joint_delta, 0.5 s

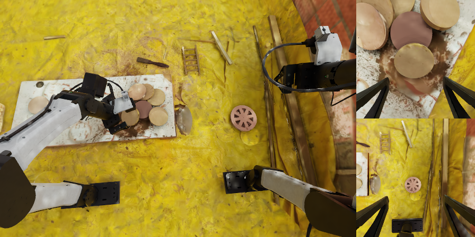R joints -13 77 97 -83 -5 -12, 275 -360 314, 46 -2 -89, 0 -100 2, 98. L joints -15 93 56 -41 14 51, 290 189 59, 11 -28 -95, -92 -38 0, 97. Camera 59 -8 719, 30 -5 -95, -8 -100 2

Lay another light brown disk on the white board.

L496486501510510492501
